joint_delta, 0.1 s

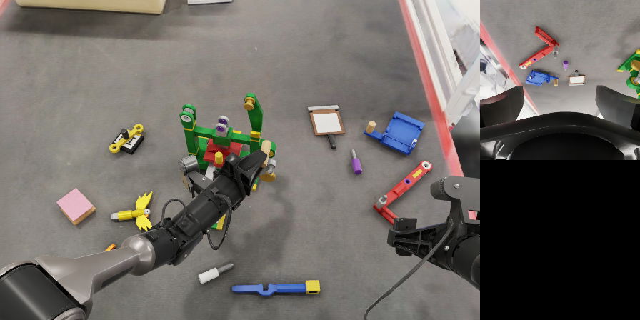R joints -2 60 -52 0 48 0, 278 -313 230, 61 -1 -79, 4 100 2, 85. L joints -37 118 -63 6 -49 -95, 435 -56 181, 74 -67 -1, 0 1 -100, 17. Camera 22 -23 795, 56 0 -83, 1 -100 0

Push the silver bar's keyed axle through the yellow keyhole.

R500500500500500500501 L503508488503517492483
